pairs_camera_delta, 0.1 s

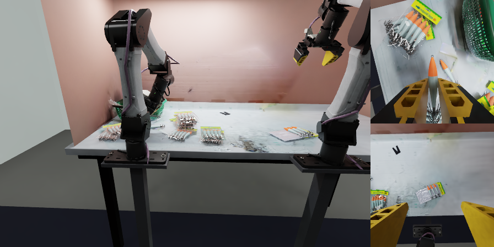R 520 -248 735, 4 68 73, 100 0 -5, 94. L -171 -42 832, -42 79 44, 27 -35 89, 16. Camera 329, 0 -94 -33

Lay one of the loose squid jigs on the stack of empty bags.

R: position x=+0 y=+0 z=+0 rotation rx=+0.0 ry=+0.0 rz=+0.0 | L: position x=+36 y=-24 z=-14 rotation rx=+0.7 ry=+7.6 rz=+0.5 grip=-16
